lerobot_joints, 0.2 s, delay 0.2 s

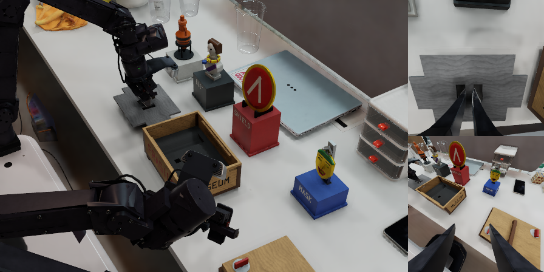R joints -29 36 40 -49 -43 -35, 222 -283 200, 76 36 -53, 43 -90 0, 59. L joints -13 103 70 -45 -1 -7, 360 226 44, 17 -2 -98, -10 -100 1, 13. Camera -118 -784 890, 41 63 -66, 84 -55 0
{"right_j1.pos": -28.7, "right_j2.pos": 35.8, "right_j3.pos": 40.2, "right_j4.pos": -48.6, "right_j5.pos": -43.2, "right_j6.pos": -34.8, "right_grip.pos": 68, "left_j1.pos": -12.5, "left_j2.pos": 103.0, "left_j3.pos": 70.4, "left_j4.pos": -45.1, "left_j5.pos": -0.6, "left_j6.pos": -7.0, "left_grip.pos": 16}

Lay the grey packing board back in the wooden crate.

{"right_j1.pos": -28.7, "right_j2.pos": 35.8, "right_j3.pos": 40.2, "right_j4.pos": -48.6, "right_j5.pos": -43.2, "right_j6.pos": -34.8, "right_grip.pos": 70, "left_j1.pos": -13.5, "left_j2.pos": 101.3, "left_j3.pos": 72.6, "left_j4.pos": -50.1, "left_j5.pos": -1.4, "left_j6.pos": -8.5, "left_grip.pos": 0}
